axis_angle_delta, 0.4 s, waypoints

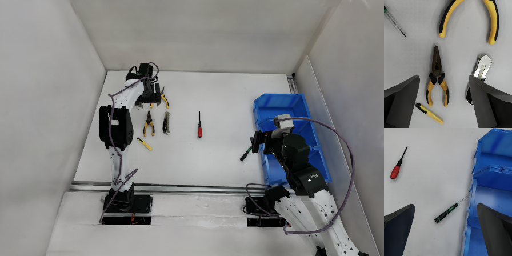R 219 -244 243, 91 20 -36, 21 -98 0, 89. L 476 251 91, 38 6 -92, 15 -99 0, 73. Camera -165 34 972, 50 0 -87, 1 -100 1

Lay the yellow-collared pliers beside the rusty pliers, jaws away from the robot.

left position: 10.8 -3.9 -1.8; rotation: 0.11 -0.90 -0.42 16.9; gripper: 8.7
